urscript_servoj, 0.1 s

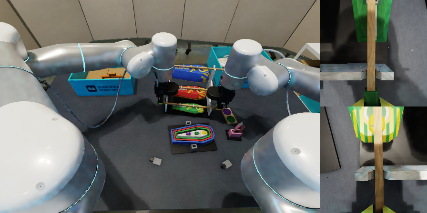R joints -94 86 -16 113 -96 17 37, 635 -309 72, 0 1 -100, 99 -16 0, 8. L joints 94 42 13 101 92 13 -51, 686 21 74, 0 0 -100, -99 15 0, 14. Camera 141 35 736, 61 -2 -79, -3 -100 0
servoj([-1.6328, 1.5086, -0.2869, 1.9651, -1.6724, 0.2909, 0.6392]) # right
rq_move(233) # right
servoj([1.6337, 0.7314, 0.2189, 1.7606, 1.6037, 0.2254, -0.8963]) # left
rq_move(214) # left

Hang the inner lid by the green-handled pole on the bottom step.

rq_move(166) # right
rq_move(165) # left
